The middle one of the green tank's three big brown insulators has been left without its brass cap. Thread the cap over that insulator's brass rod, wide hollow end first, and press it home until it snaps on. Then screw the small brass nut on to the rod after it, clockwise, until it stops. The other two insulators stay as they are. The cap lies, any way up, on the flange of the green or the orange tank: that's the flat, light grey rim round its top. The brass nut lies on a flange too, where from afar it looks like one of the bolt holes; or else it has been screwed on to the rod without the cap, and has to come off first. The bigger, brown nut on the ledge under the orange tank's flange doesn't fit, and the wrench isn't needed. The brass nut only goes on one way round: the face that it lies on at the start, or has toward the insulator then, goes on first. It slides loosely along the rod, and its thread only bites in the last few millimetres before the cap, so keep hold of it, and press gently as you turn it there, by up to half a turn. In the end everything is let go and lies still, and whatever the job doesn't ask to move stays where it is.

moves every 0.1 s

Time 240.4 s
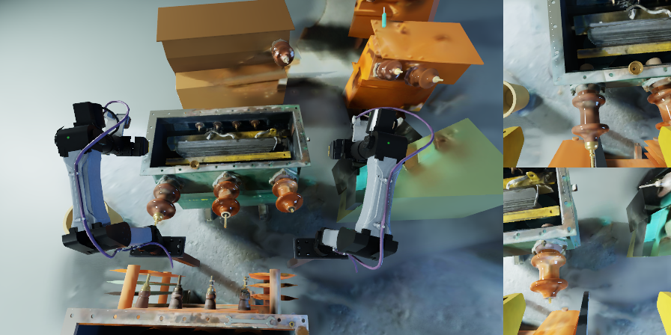C563 R585676355502588548600500494093 L398674359502588547600499498093

L508512501503498501500
L516525502506495501500
L515520502507495501500
L514513507513493502495
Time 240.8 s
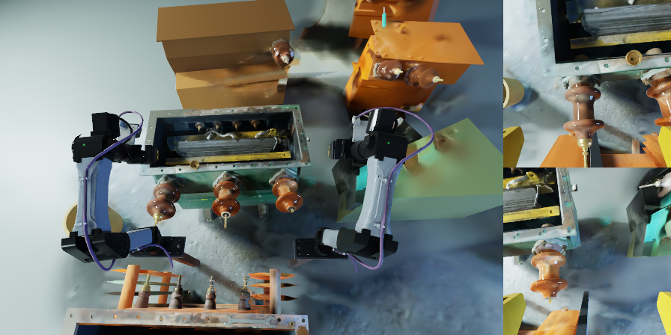C563 R585676355502588548600500494093 L403684356502589545600499499092

L513511513518491503495
L519522511517490503500
L512510512515491502500
L510508516517489502500
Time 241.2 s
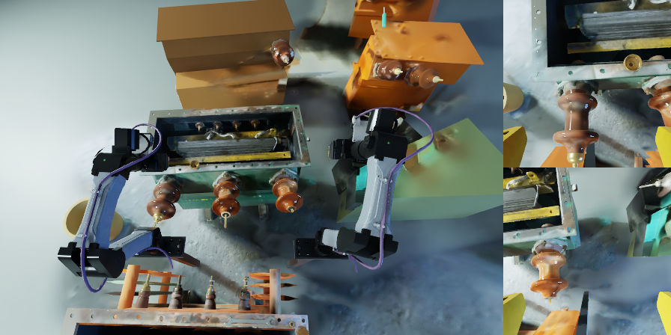C563 R585676355502588548600500494093 L409694356497586552600502503089

L511510517518488502500
L518520513518489502500
L512509513516490501500
L510507515518489501494
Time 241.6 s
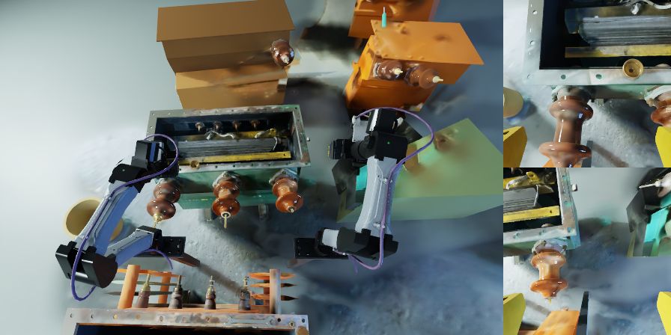C563 R585676355502588548600500494093 L415704357491581558600505508088

L512508517520488501494
L518518513519488501500
L512508513517489500500
L511506515518488499500
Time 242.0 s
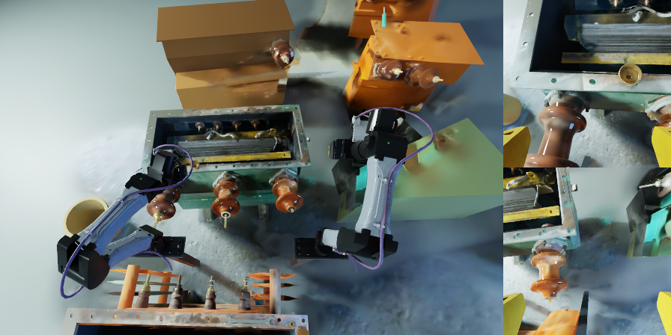C563 R585676355502588548600500494093 L421713357486575565599506514083

L513510516519487499500
L519522513518488500500
L513514511515489499500
L512510513517488499494
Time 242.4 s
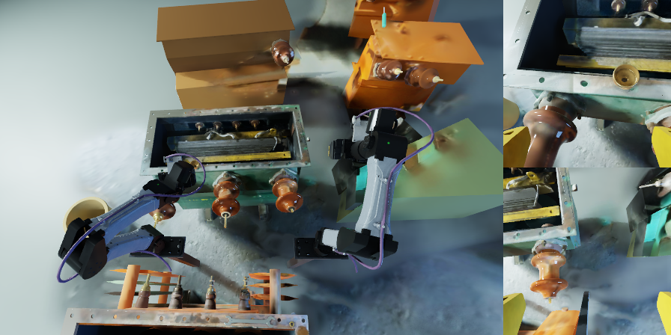C563 R585676355502588548600500494093 L426722357481569569598508519083

L515510515519487498494
L520521512518488499500
L513513510515489499500
L513510511517489498500
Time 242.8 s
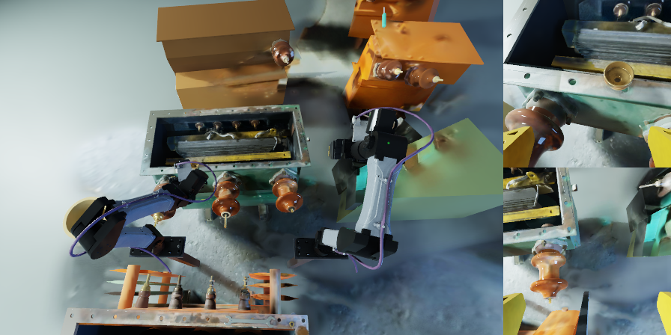C563 R585676355502588548600500494093 L432732359474563574596509526078

L516510512519488497500
L520522509519489499500
L513515506515490499500
L510510509516490498495
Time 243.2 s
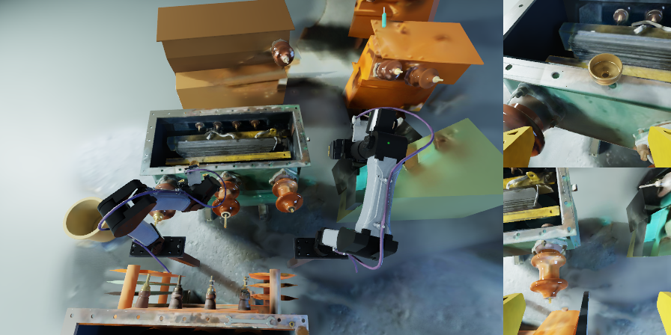C563 R585676355502588548600500494093 L438741360469555578594508532078

L508506512516490497495
L510510513515492498500
L512507513513493498500
L512499513513494497500
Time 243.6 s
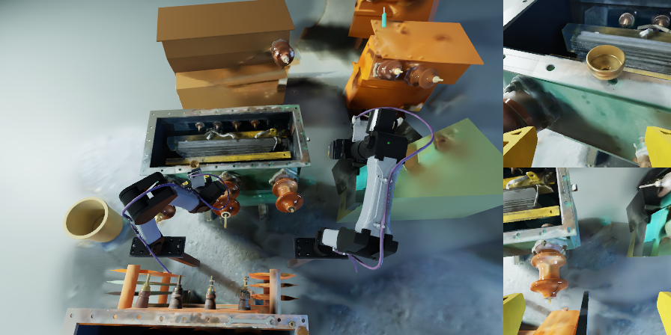C563 R585676355502588548600500494093 L439748362463548580592506539074

L508494515511496497500
L503494514509497498500
L499495513507497499500
L497497512505498501500
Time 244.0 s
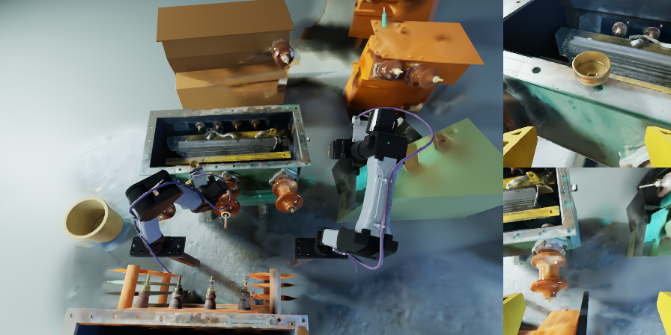C563 R585676355502588548600500494093 L442748364465545582592499540074

L494498512504498502500
L493499512503498503500
L494500509502498503500
L495500506501499503500
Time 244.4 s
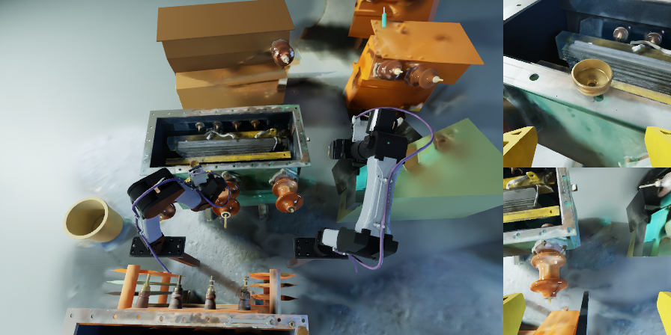C563 R585676355502588548600500494093 L441748367464543583591498541074

L497500504501499503500
L498500503501499503500
L497500502501499503500
L497500502501499503500
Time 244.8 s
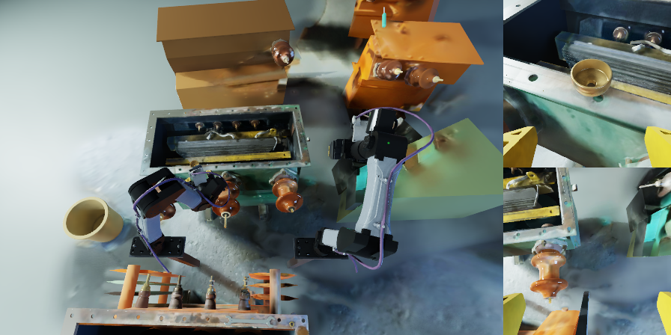C563 R585676355502588548600500494093 L441748367464543583591498541074

L497498503
L497498502
L498498502
L499498501
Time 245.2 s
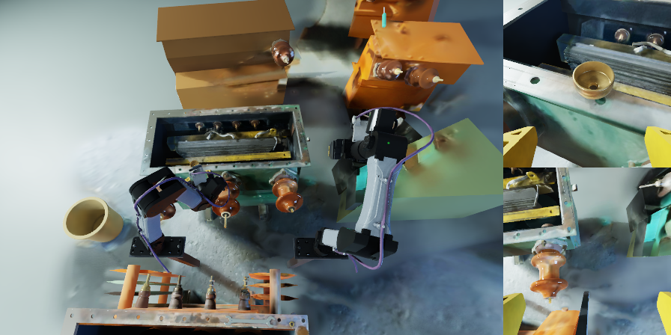C563 R585676355502588548600500494093 L440748368463542583591500541074

hold
hold
hold
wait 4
L501496514500501497500
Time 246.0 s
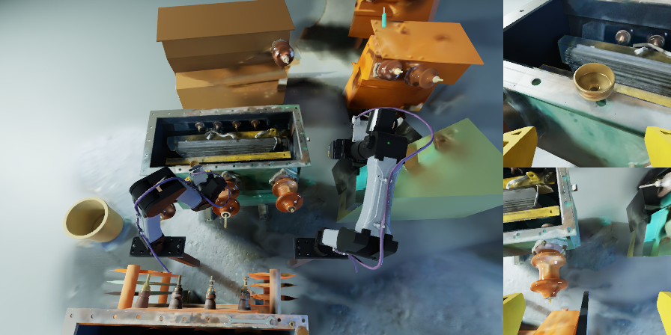C563 R585676355502588548600500494093 L440748368462541583591500542074

L502493526500502495500
L500496531500502495500
L501501530500504495500
L501510523499506498500
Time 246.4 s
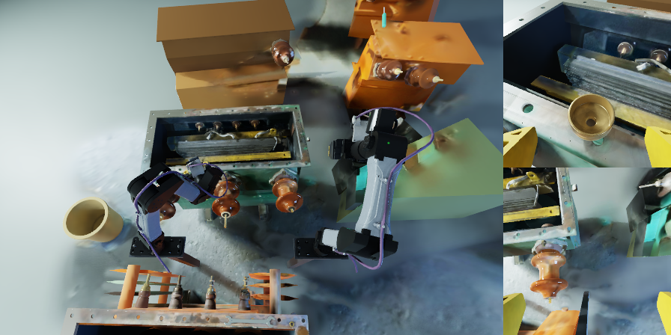C563 R585676355502588548600500494093 L437746377460540582589497545073

L500514518498506499500
L503511514498506499500
L505507512499505498494
L506506511499505497494
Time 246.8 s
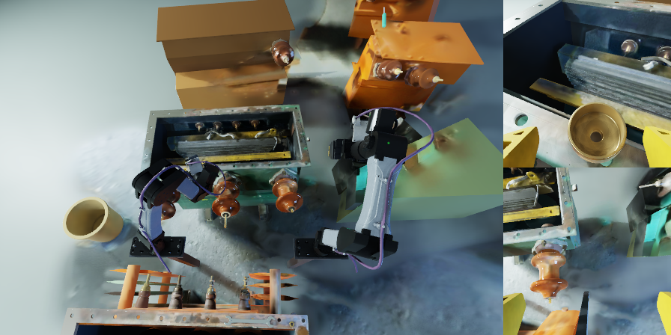C563 R585676355502588548600500494093 L434749380459540582590500545071

L505508509499505497500
L505508506498504498500
L505508505498504498500
L505508505498504498500
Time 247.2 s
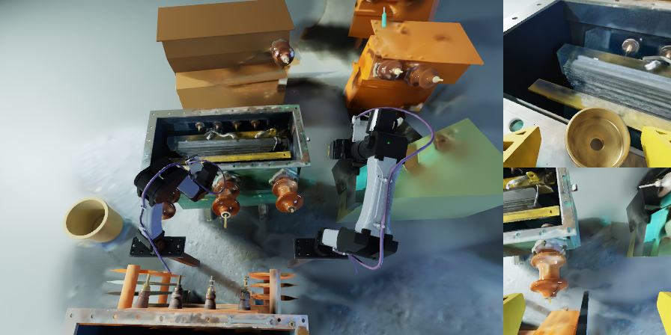C563 R585676355502588548600500494093 L433750382459541582590501544068

L503509505497504499500
L503510504497503499500
L505507503498504498493
L507505502498504497493
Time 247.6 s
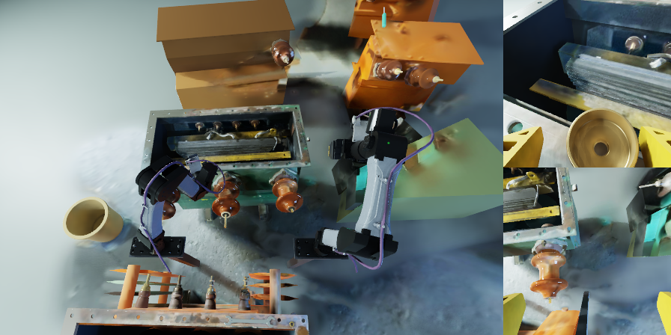C563 R585676355502588548600500494093 L432752383458541581589503545063

L507504502498504497493
L507504502498504497500
L506504502499504497500
L505504501499503498500
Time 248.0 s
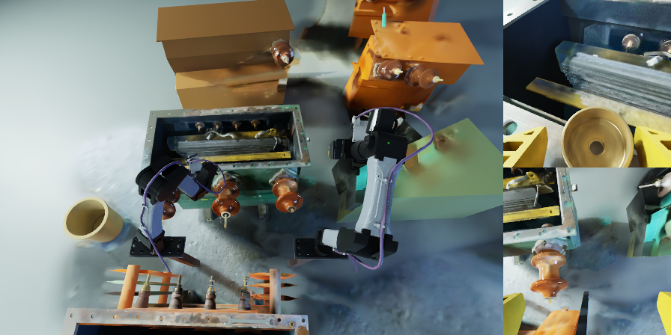C563 R585676355502588548600500494093 L433752383460542581590502543058

L504503500
L502502500
L501501499500501500493
L501500500500500500493
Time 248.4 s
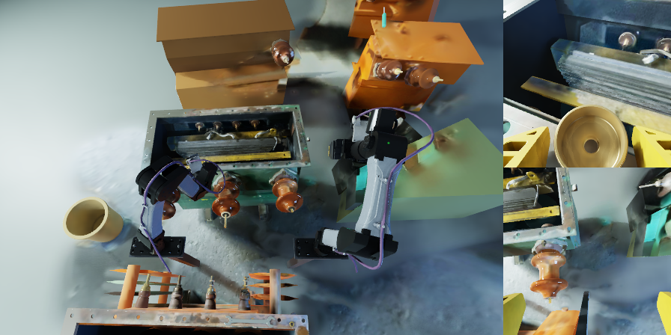C563 R585676355502588548600500494093 L434753383462543582591501542053

hold
hold
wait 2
L500501499500500500493
L500501499500500500493
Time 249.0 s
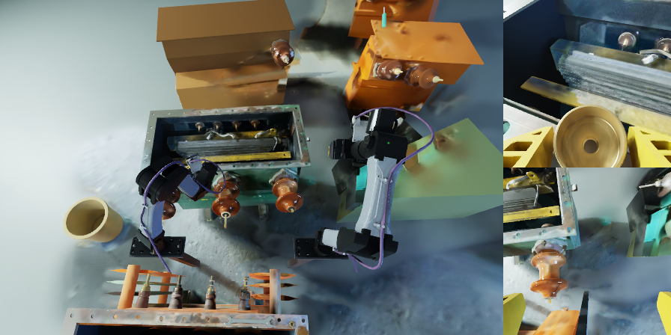C563 R585676355502588548600500494093 L434753383462543582591501542047

L499500499500500500486
L499500499500500500486
L500500499500500500486
L500500499500500500486
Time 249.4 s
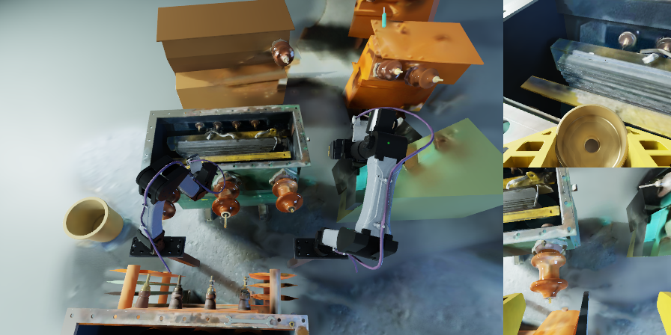C563 R585676355502588548600500494093 L434753383462543582591501542037

L499500499500500500493
L499500500500499500493
L499500499500500500493
L500500499
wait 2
R486503503499494500500 L499494499497500498490
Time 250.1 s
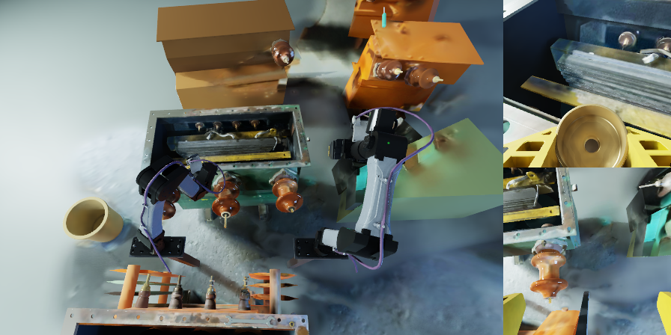C563 R584676355502588548600500495093 L434753383462543582591501542037

R471507506498489500500 L498487499493500497490
R459510506497484500495 L498484498489500495490
R456512506496483500495 L497481499488499493490
R461512505496485500500 L498482500488499493490
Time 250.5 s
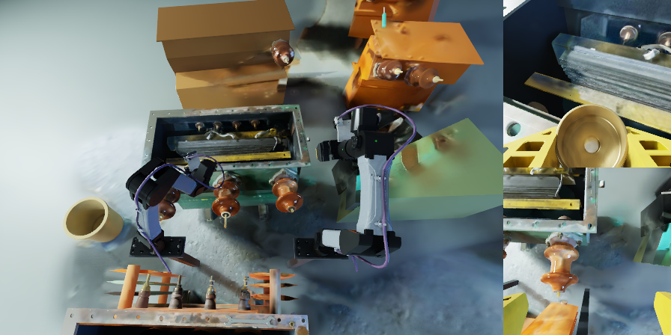C563 R572678357493589545599501513089 L433749383464551578591501541037

R461512503497486500500 L498489498487500493490
R460512501497486500500 L498495496485500493490
R460511500497486500500 L498497496486500493490
R460511498497486499495 L499495497486500493490
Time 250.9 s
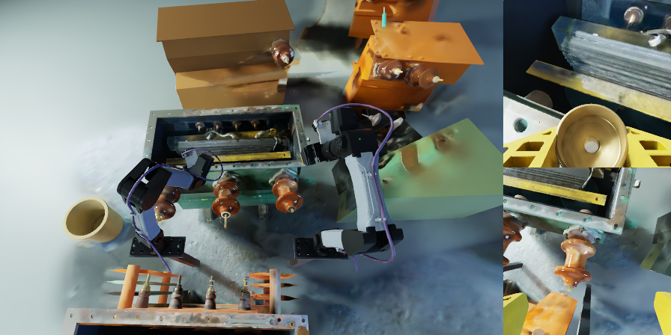C563 R558681356485591539595502531088 L432749382466563570591502541037

R460512496497486499495 L499492498487500492490
R461512494497487499500 L499490499488499492490
R462512491498487499500 L499490498488499492490
R461512489498487498500 L500490497488500492490
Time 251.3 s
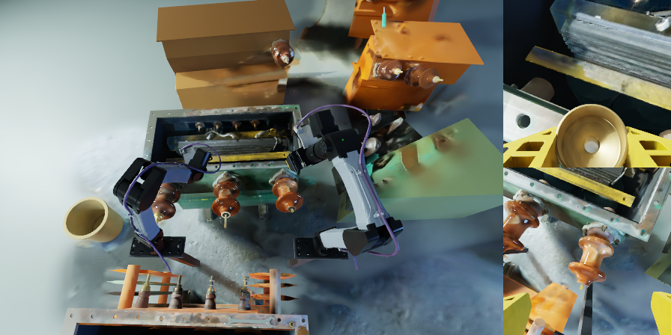C563 R546684354480592534589503546084 L432750382469572562591502542037

R462512488498487498500 L500490496488500492490
R463511486498486498494 L500489497488500492490
R464512484497487498494 L500488497488499492490
R465512483497487497500 L500487497488499492490
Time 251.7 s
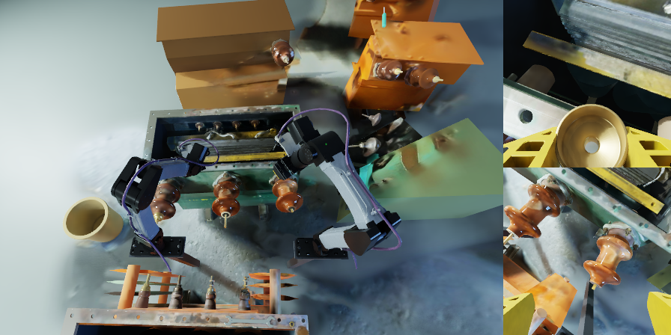C563 R533687348475593527579503561079 L431750382474581552591503542037

R466513480498486497500 L499488496487500492490
R467513478498486497500 L499490495486500492490
R468513476498486497500 L499491494486500492490
R469512474498487497494 L499493493486500492490
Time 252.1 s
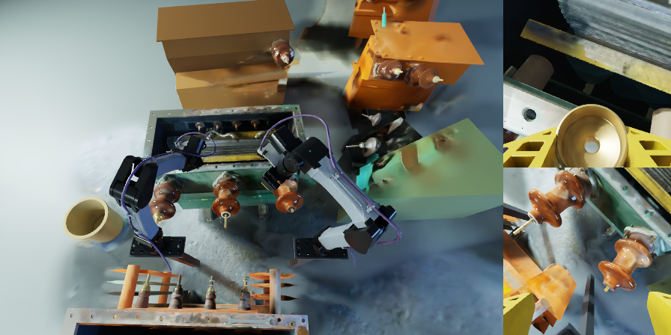C563 R522690340473594520567503575079 L431748382479588543590500543037

R471513472498487496494 L499496491485501493490
R473513472498487496500 L499498490484501493490
R474513470499487496500 L499500489483502493490
R476514468499486496500 L499501489482502493490
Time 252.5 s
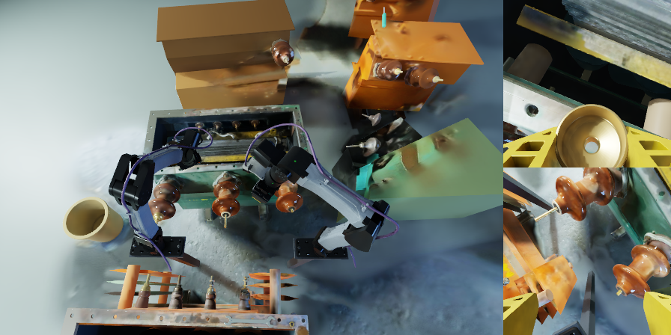C563 R511693329473595512550504586073 L430746383486593533590498544037

R477514467499486496500 L499501488482502494490
R480513466499486496494 L499500488482503494490
R481514465499487496494 L500501486482503493490
R483514464499487496500 L499501486482503493490
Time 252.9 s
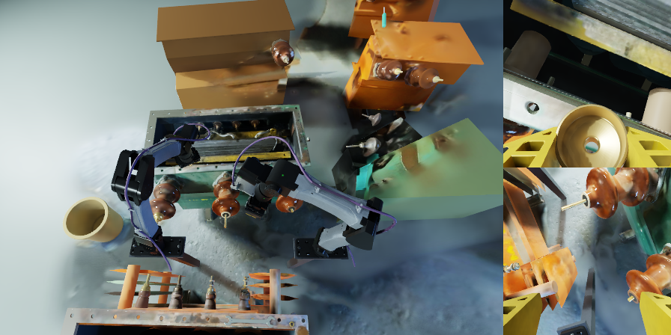C563 R504696316473596506534504594068 L430746383491597521590498544037

R485514462500487496500 L499501486481502493490
R487514462500486496500 L500500486481502493490
R488513461500486495500 L501500485481502493490
R491513461501486495494 L501500484481502492490
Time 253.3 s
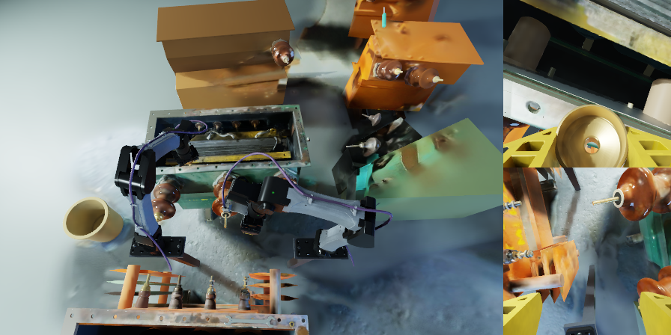C563 R499699303476597500516504599066 L429747383496599509590499544037

R493514460501486495494 L500500483481502492490
R495513460501487496500 L500500483481502492490
R498514460501487495500 L500499482481502492490
R500514460501487495500 L501499482480502492490
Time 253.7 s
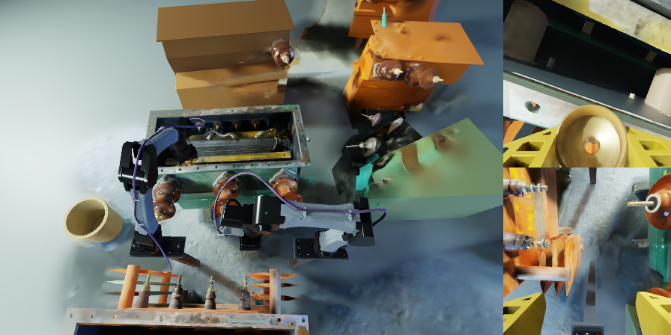C563 R497702289479598496498504600062 L428748383502600498590499544037

R502515460502486495500 L501498481480502491490
R505514460502486495495 L501498480480502491490
R507514460502486495495 L501497479479502491490
R509514461503487495500 L502496479479502491490
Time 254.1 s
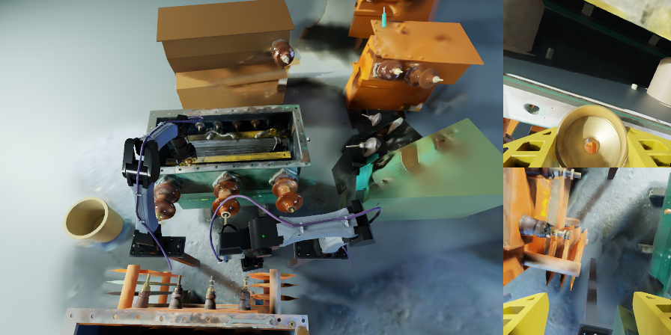C563 R498705274484598493480504598058 L428749384507599486590500544037

R512515462503487495500 L502496479479501491490
R514515463503486496500 L502495477479501491490
R515514464503486496500 L502494477478501491490
R517514464504486496494 L502494477480501491490
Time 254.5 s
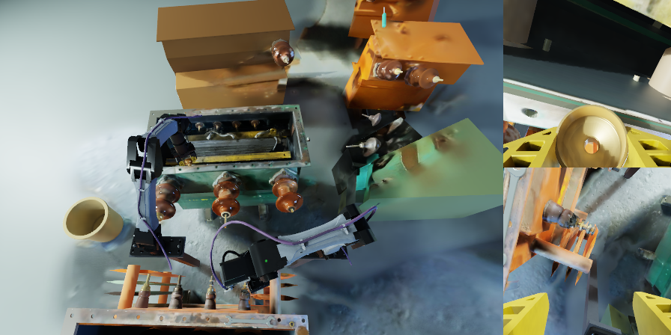C563 R502708261488599491462504593056 L428751384512596475590500543037

R518514464504486496494 L502494477481500492490
R520515466504486496500 L502493475481500492490
R523515468505487496500 L503494478484500493490
R525515469505486496500 L503496479486500494490
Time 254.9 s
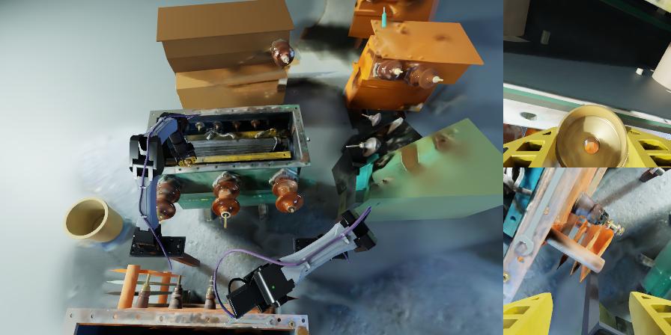C563 R508711248492599491446503584052 L427752383515593468590500543037

R526514470505486496500 L503497479488500495490
R528514472505486496494 L503497481489500496490
R530514474505486497494 L503498481489499496490
R531514476506487497500 L503499481489499496490
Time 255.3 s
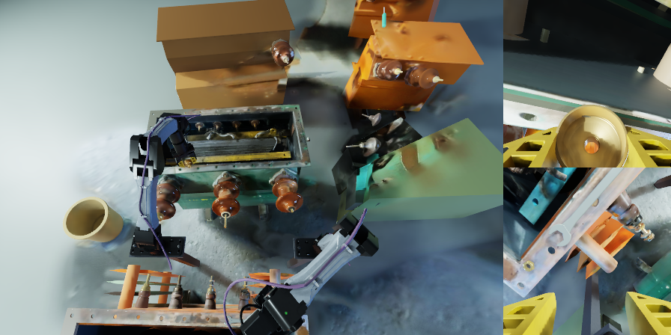C563 R517714237496600492432503573047 L427752383516593467591500542037

R533515477506486497500 L503500481489499496490
R534515479506486498500 L503502481489499496490
R534515481506487498500 L503502481489499496490
R531516485506488498495 L503502481489499496490
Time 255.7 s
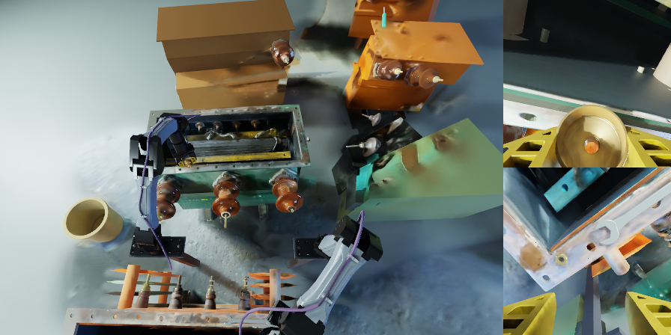C563 R528718228499600494420503559046 L427752383516593467591499542037

R527516489506490499495 L503502481489499496490
R523517493506492499500 L503502481489500497490
R519515495505493499500 L503502482490500497490
R513512498505496500500 L503502482490500498490
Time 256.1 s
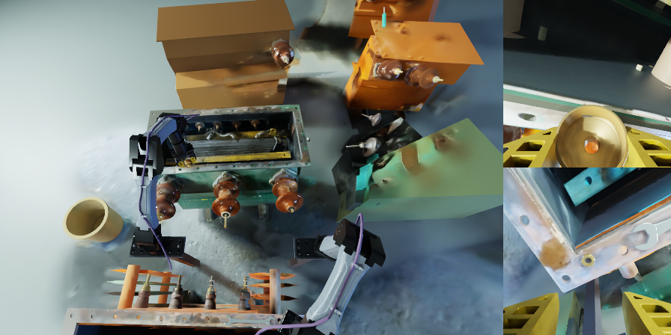C563 R535721224500600496414502550042 L427752382519592466590498543037

R507513501504498500500 L502502483491500499490
R504514503504500500500 L501502485492500500490
R502515504504500500500 L499502489495501501490
R502515504504500500500 L499502491496501501490
